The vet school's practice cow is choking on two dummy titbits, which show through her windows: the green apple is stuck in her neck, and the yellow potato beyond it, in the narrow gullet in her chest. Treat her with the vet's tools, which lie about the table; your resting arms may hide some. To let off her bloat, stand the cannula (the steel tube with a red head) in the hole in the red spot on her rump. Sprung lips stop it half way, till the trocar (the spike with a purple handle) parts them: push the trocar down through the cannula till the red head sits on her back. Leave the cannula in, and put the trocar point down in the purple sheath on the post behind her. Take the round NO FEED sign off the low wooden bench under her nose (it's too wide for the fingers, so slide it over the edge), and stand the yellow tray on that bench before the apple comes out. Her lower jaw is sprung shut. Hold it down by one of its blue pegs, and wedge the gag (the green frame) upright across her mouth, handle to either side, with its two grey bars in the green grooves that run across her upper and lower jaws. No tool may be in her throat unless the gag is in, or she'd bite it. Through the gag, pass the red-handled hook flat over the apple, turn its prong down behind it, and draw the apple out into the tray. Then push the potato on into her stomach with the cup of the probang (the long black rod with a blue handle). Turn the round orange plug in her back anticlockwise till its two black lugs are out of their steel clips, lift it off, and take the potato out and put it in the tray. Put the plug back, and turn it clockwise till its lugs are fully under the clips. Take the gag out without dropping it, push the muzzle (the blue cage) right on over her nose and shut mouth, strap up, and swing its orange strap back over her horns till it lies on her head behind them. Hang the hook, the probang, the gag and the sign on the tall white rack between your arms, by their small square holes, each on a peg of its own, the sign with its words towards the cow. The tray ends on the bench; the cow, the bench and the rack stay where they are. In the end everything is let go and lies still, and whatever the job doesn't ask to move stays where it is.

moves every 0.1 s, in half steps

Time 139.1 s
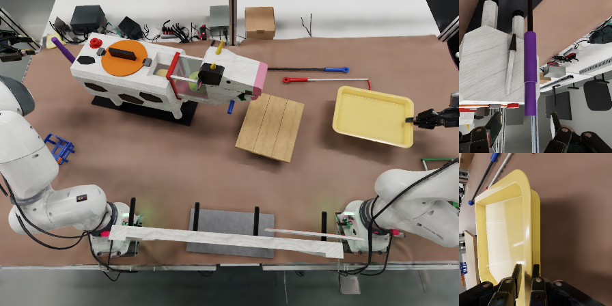C569 R696734371424561522559579484014e676610305 L309671426582543539458499591059e342624328

R502502502
R502504502
R502504502
R502504502
R494504508498488500490
R486502514498476500490
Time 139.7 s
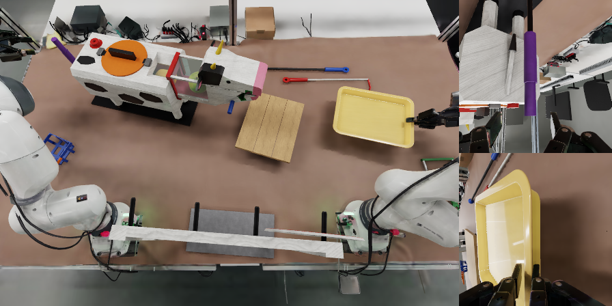C569 R696733371424562520560579485014e676610306 L309671426582543539458499591059e342624328

R476502526500462500490
R470504536500454500490
R466508542500448500490
R466512542502444500490
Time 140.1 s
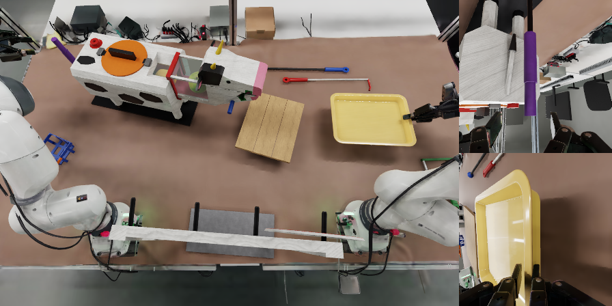C569 R692731373422562505562578495014e676612309 L309671426582543539458499591059e342624328

R468512542502444502490
R470512540504442502490
R472512538504442504490
R472512536506442504490
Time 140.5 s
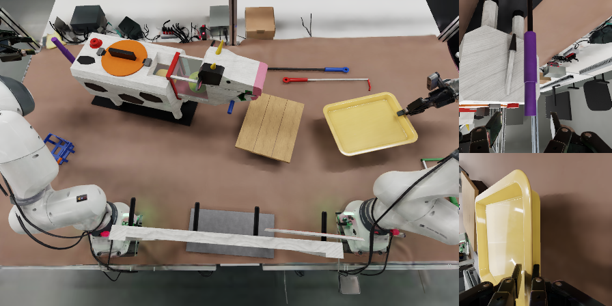C569 R686730377424562482562578511014e675618317 L309671426582543539458499591059e342624328

R470510534506442504490
R468510534506442504490
R468508532506442504490
R466508532506442504490
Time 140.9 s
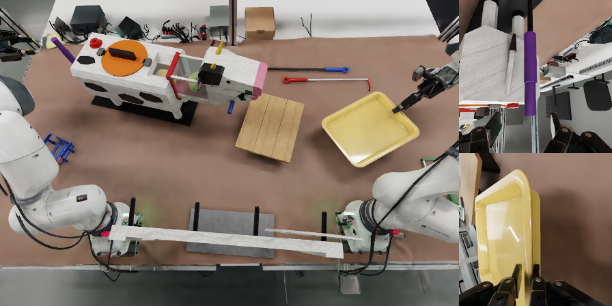C569 R681729381434563459555578530014e673623324 L309671426582543539458499591059e342624328

R466506530506442504490
R466506530504442504490
R464504528504442504490
R462504528504442504490
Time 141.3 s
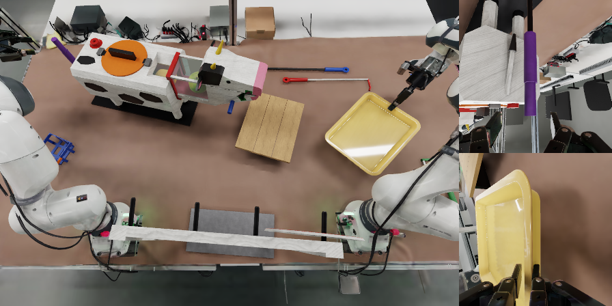C569 R676727383449564442546577544014e669627330 L309671426582543539458499591059e342624328

R460502526506442506490
R458500526506442506490
R456496524504442508490
R456494524504442508490
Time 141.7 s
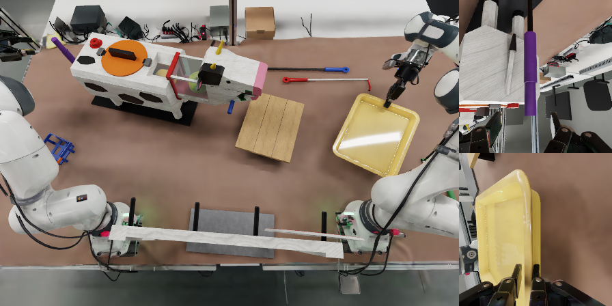C569 R671725386467565431533576556014e663628334 L309671426582543539458499591059e342624328

R454492524504440508490
R452490524502440508490
R448488522502440508490
R448486520502440508490
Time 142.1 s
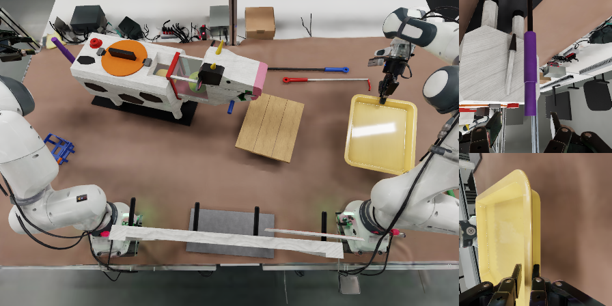C569 R664722389488565425516576563014e656628336 L309671426582543539458499591059e342624328

R446482516502440508490
R446476512502440508490
R444468508500440508490
R442464504500440508490
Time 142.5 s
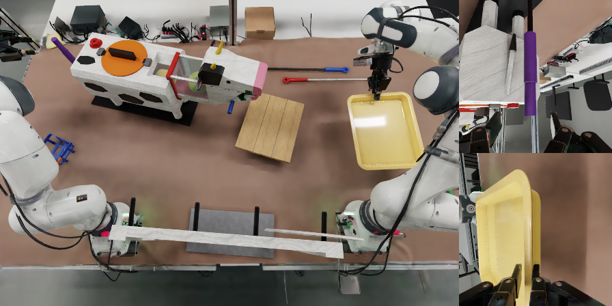C569 R657718392509565425498576566014e648627337 L309671426582543539458499591059e342624328

R440462498500440508490
R438462492500438508490
R438462486498438506490
R438464482498436506490
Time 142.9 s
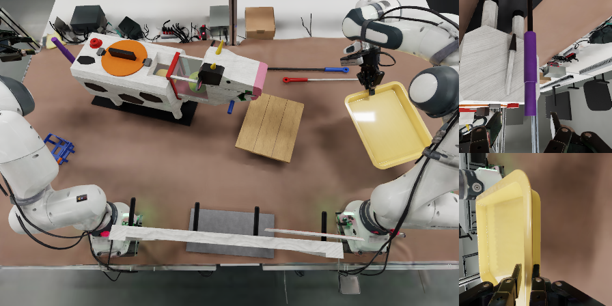C569 R648711393528566430480575563014e641622334 L309671426582543539458499591059e342624328

R438466478498436506490
R438468478498436506490
R440472474498436506490
R440472474498436506490
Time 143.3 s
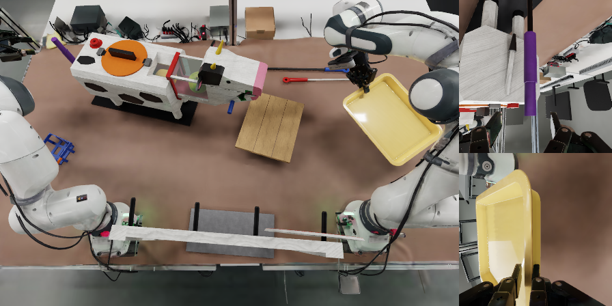C569 R639705392546565440464576554014e634616329 L309671426582543539458499591059e342624328

R444476470498438506490
R452480470498444504490
R462486472498450504490
R476496478496462504490
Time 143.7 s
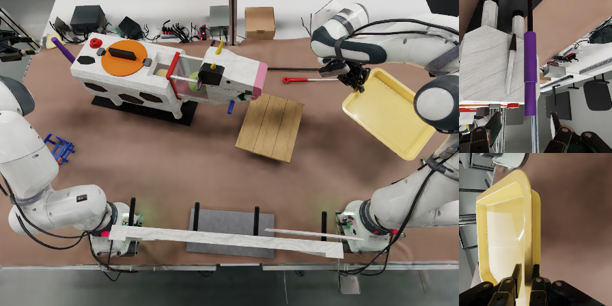C569 R631700389559565452453576545014e630610322 L309671426582543539458499591059e342624328

R482500482496468504490
R484502486496470506490
R484504488496472506490
R480502488496472506490
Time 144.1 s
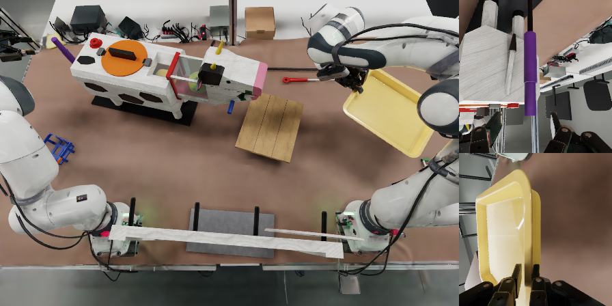C569 R630699388562565457449576541014e629608319 L309671426582543539458499591059e342624328

R480502486498472504490
R478500486498472504490
R480500486498472504490
R484502488496476504490
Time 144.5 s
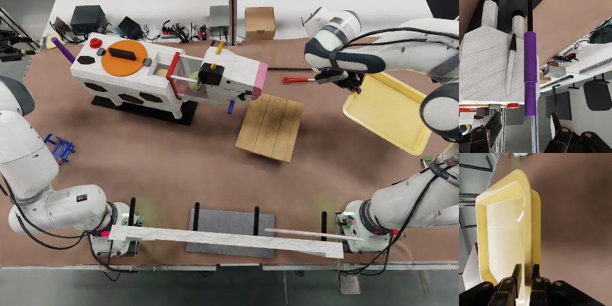C569 R627698387565565461446576537014e628606316 L309671426582543539458499591059e342624328

R490504492496480504490
R494508494496484504490
R496510496498486504490
R496510496498486504490
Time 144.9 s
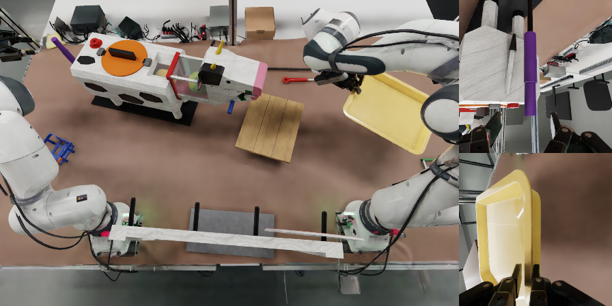C569 R626697386567565463446576535014e628605315 L309671426582543539458499591059e342624328

R496510496498486504490
R496508496496486504490
R496508496496488504490
R494508496496488504490
R494508496496488504490
R494508496496488504490
R494508496496488504490
R494508496496488504490
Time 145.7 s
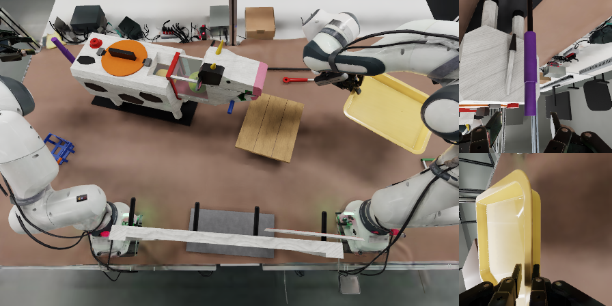C569 R626698386567565464445576534014e628605315 L309671426582543539458499591059e342624328

R496506496498488504490
R496504496500492502490
hold
hold
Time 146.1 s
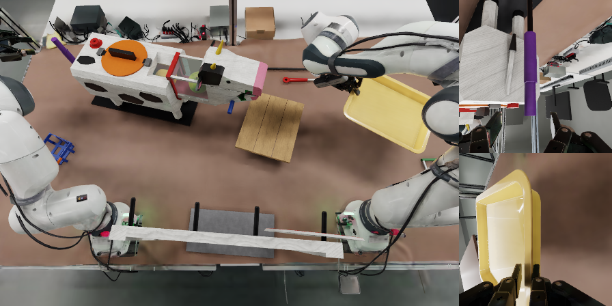C569 R626699385567565465443576532014e628604314 L309671426582543539458499591059e342624328

hold
R482492492500482502490
R464486482500466500490
R448480468500452498490
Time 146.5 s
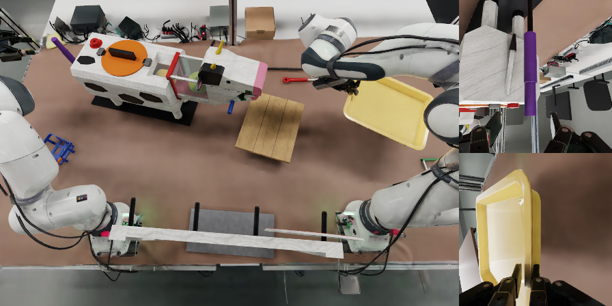C569 R624698385569566469440575528014e627604312 L309671426582543539458499591059e342624328

R440476458502446498490
R442476450502444496490
R448478450502446496490
R454484450502446496490
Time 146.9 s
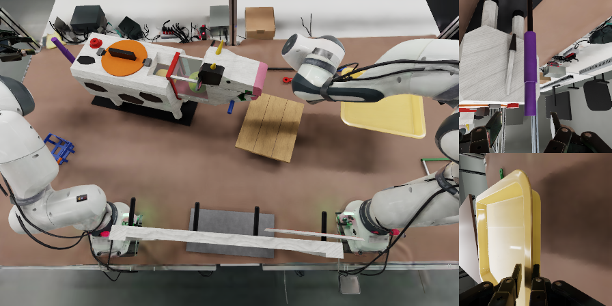C569 R612696378576565492435576508014e624598299 L309671426582543539458499591059e342624328

R454490450502446496490
R454494450502446496490
R450496450502446496490
R448498450502446498490
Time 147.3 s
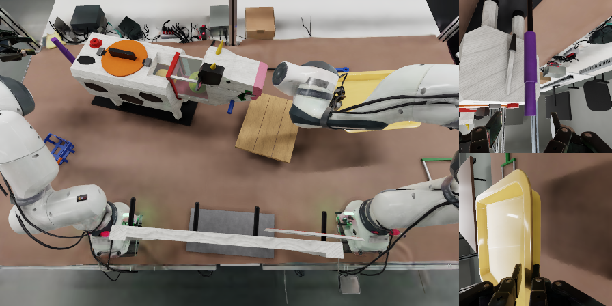C569 R604697371576564514437577489014e623594285 L309671426582543539458499591059e342624328

R444498450504446498490
R442500450504446498490
R440502450504446496490
R436506448504446496490
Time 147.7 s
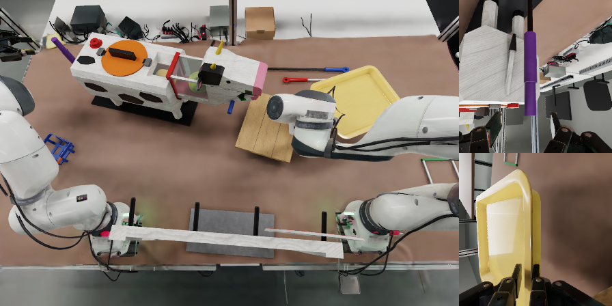C569 R594699363570563534443578472014e623593272 L309671426582543539458499591059e342624328

R432510450506446498490
R448504466506462498490
R446502466506464498490
R438504468504464500490
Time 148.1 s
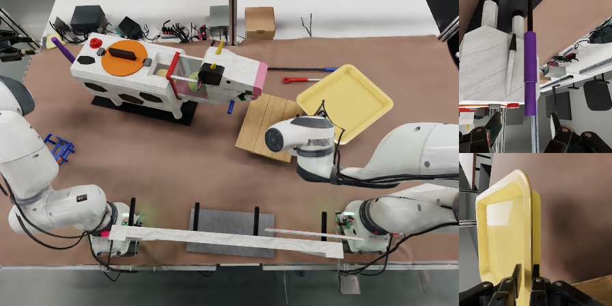C569 R587702356563561548452579463014e624593264 L309671426582543539458499591059e342624328

R438504472502468500490
R430506468504466500490
R424508466504466500490
R422510466504466500490
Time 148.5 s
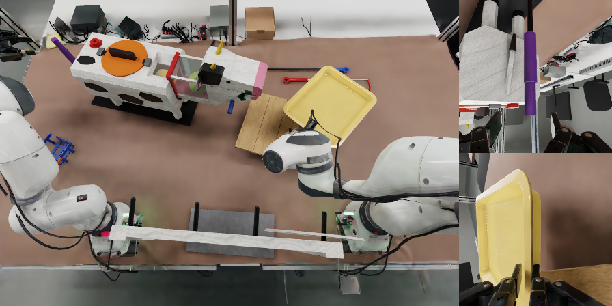C569 R577706350553560560462580454014e624593261 L309671426582543539458499591059e342624328

R416512462504466500490
R410516462504466502490
R404522460502466502490
R424520472502478504490
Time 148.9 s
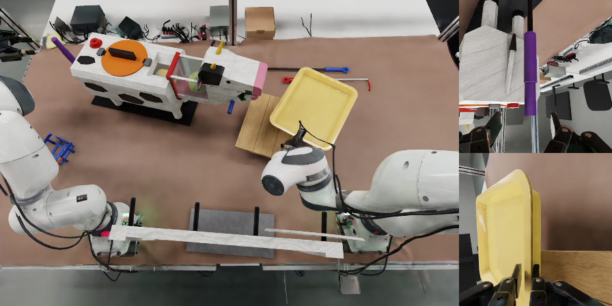C569 R566708344542558570474582449014e624593260 L309671426582543539458499591059e342624328

R420528472500482504490
R412534474498482504490
R398540472498478504490
R386544473496480506490
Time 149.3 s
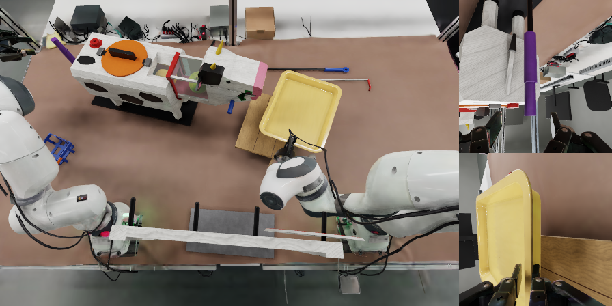C569 R557711340532556577483583447014e621593265 L309671426582543539458499591059e342624328

R382546477496486506490
R394542486496492506490
R404544496496500506490
R418544504494504508490
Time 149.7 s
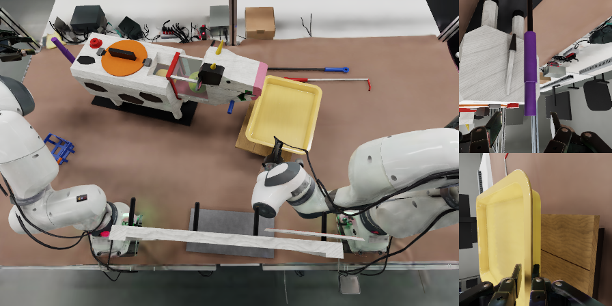C569 R546716338525555579489583446014e614595278 L309671426582543539458499591059e342624328

R428542508494508508490
R438538510496508508490
R454524510498510506490
R466524506498510506490
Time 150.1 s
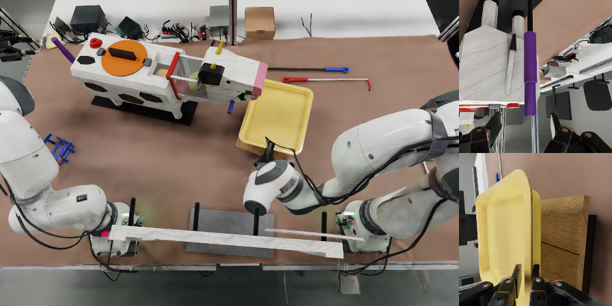C569 R540721339525557578488582444014e609599289 L309671426582543539458499591059e342624328

R472522502500510506490
R476520502500508508490
R478522502500508506490
R480522502500508506490
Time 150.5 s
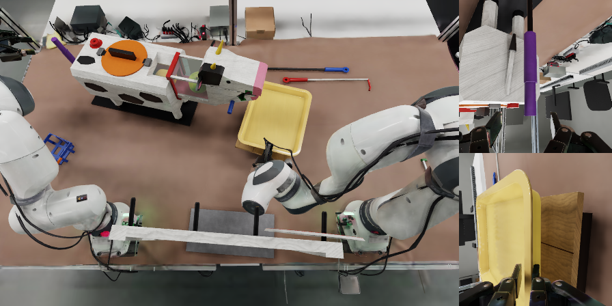C569 R539724339525557578488582444014e607600292 L309671426582543539458499591059e342624328

R480524504502508506490
R480520504502508506490
R480516502500508506490
R480510502500510506490
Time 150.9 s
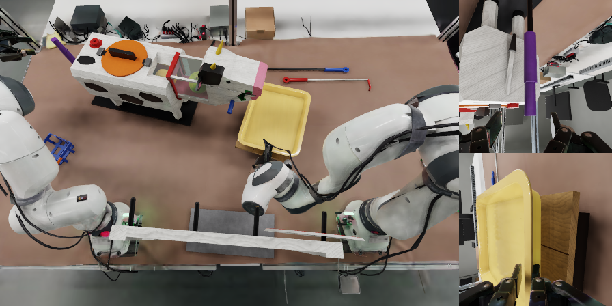C569 R539726339525557578489582444014e605601294 L309671426582543539458499591059e342624328

R480506504500510508490
R480502504502508508490
R482504502502508506490
R482504502500508506490
R482504502500508506490
R482504502500508506490
R482504502500508506490
R482504502500508506490
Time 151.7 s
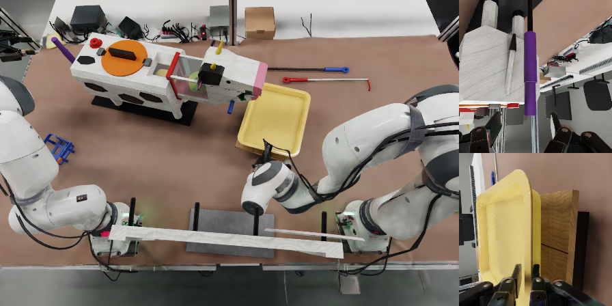C569 R539726339525557578488582444014e605602294 L309671426582543539458499591059e342624328

R482504502500508506490
R484504502500508506490
R490506502500506504490
R496506500
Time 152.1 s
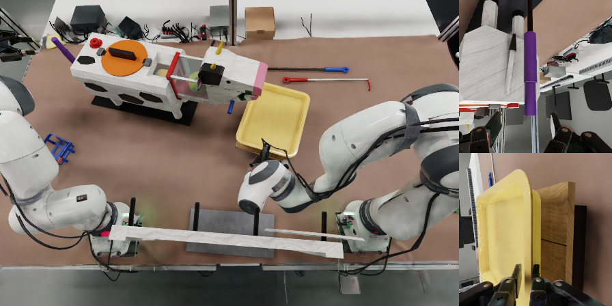C569 R537727340526558577485581444014e604603296 L309671426582543539458499591059e342624328

hold
hold
hold
hold
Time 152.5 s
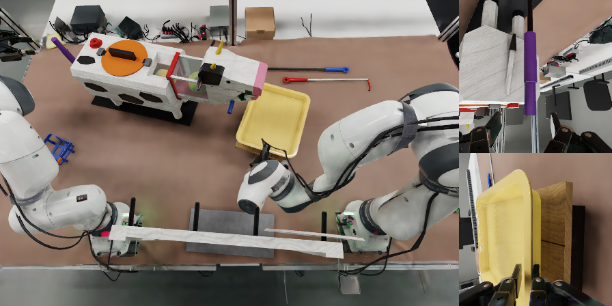C569 R537727340526558577484581444014e603603296 L309671426582543539458499591059e342624328

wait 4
R500508498
R500514498502500498490
R500520496
R500520494
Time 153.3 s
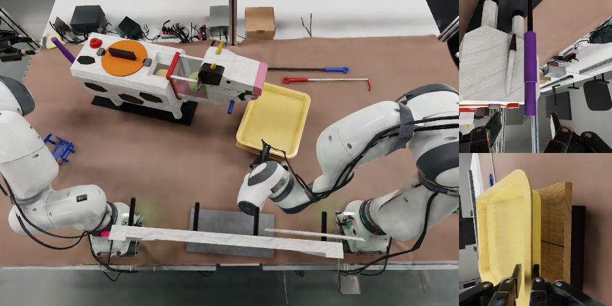C569 R537727340526557578484582445014e603604297 L309671426582543539458499591059e342624328

R498522494
R498522496500500500490
R498522496502498500490
R498522496
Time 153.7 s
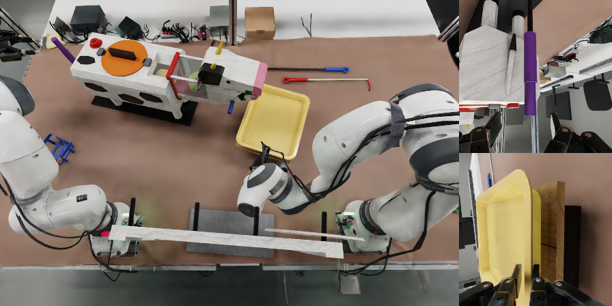C569 R537731339526556579484583446014e601605299 L309671426582543539458499591059e342624328

R498516496
R500510496
R500506498
hold
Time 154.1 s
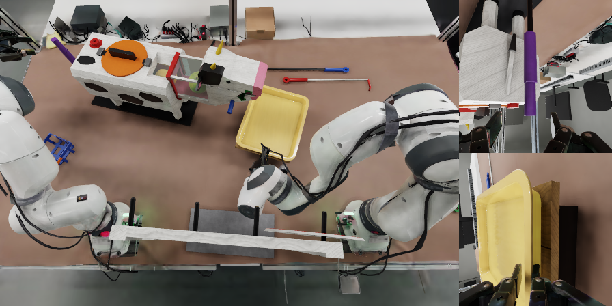C569 R537732338526556579485583446014e600606299 L309671426582543539458499591059e342624328

hold
hold
R500502500500500500514
R500502500500500500512
R500502500500500500512
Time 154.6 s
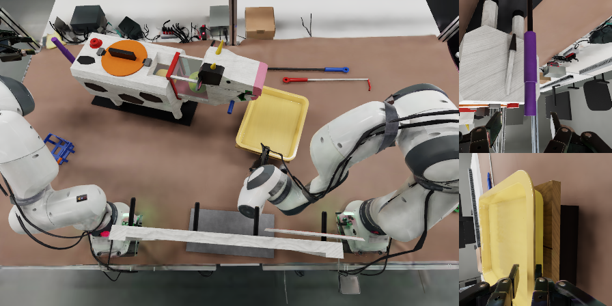C569 R537732339526555579485583447023e600606299 L309671426582543539458499591059e342624328

R500504498500500500506
R500508496
R500508496
R500508496
R500508496
R502508496
R502508496
R502508498
R494494480
R488480462
R492464452500504502500
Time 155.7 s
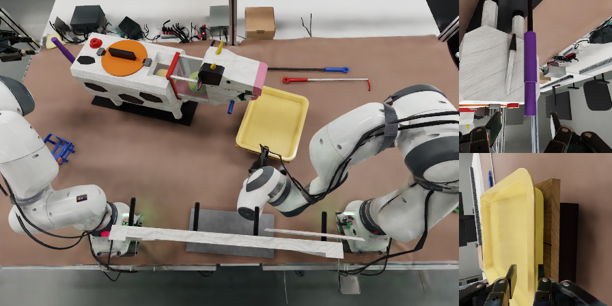C569 R535731337524555580485584447026e599606299 L309671426582543539458499591059e342624328

R500450446502510502500
R536434470508524506500
R566420498516536512500
R588410520522542516500
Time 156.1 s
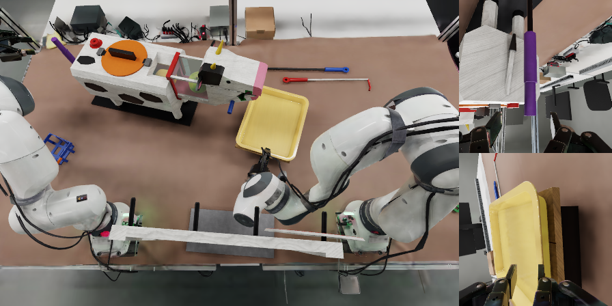C569 R537724334530551581477586454026e600605296 L309671426582543539458499591059e342624328

R600406530526546518500
R610408534528546520500
R618414535528548520500
R624420531526548520500
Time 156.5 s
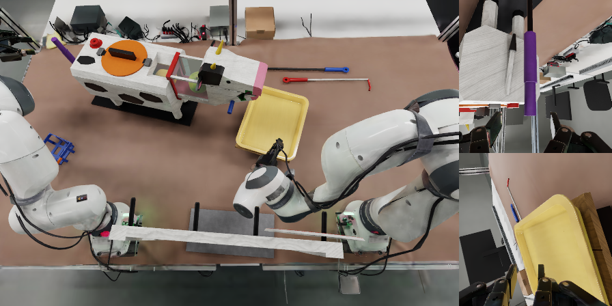C569 R548712340543542580460588475026e605601290 L309671426582543539458499591059e342624328

R626424527526548520500
R624432521524546522500
R622438515524544522500
R600454506516534516500
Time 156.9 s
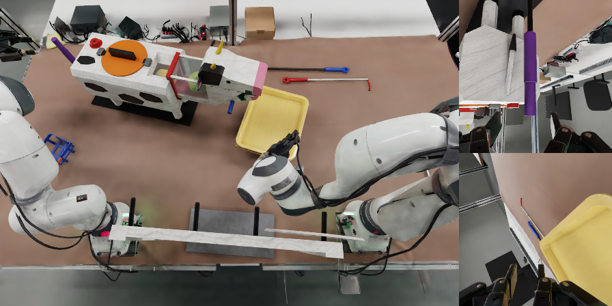C569 R560704344554538575449586494026e610597284 L309671426582543539458499591059e342624328

R602460502516534518500
R606462500516538520500
R594470496514532518500
R600472498514534518500
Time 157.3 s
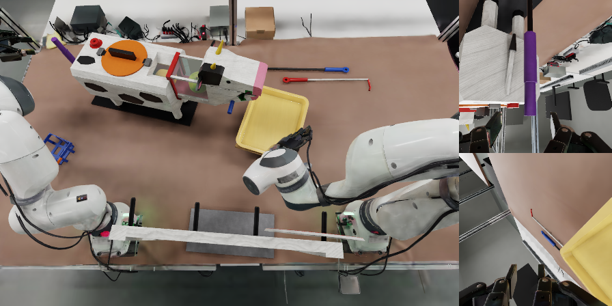C569 R572698347563535569442581512026e615595278 L309671426582543539458499591059e342624328

R606474496516538520500
R594482492512532518500
R600482492512534520500
R604484492514536524500
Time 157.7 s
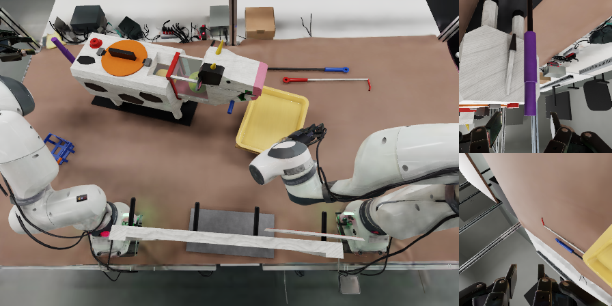C569 R583695348571534562440575528026e619594274 L309671426582543539458499591059e342624328

R590490490512532522500
R596492490512534524500
R602496488514538526500
R586498486510532522500
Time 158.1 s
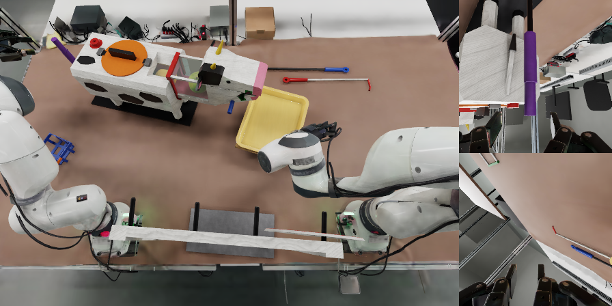C569 R593693349576536554439567542026e622593269 L309671426582543539458499591059e342624328

R594500486512534524500
R600504484512538526500
R584506482510532522500
R592508482510534524500
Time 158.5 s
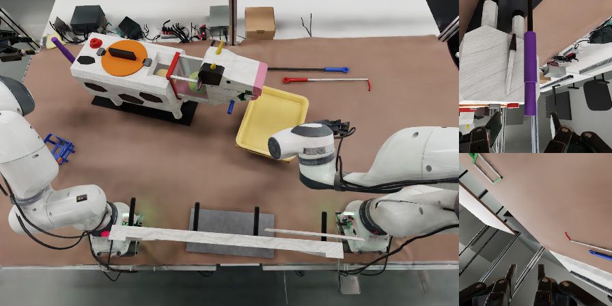C569 R606693350582539543442558557026e626592264 L309671426582543539458499591059e342624328

R596510480512538526500
R580510478510532524500
R586512478512536526500
R592514474512540528500
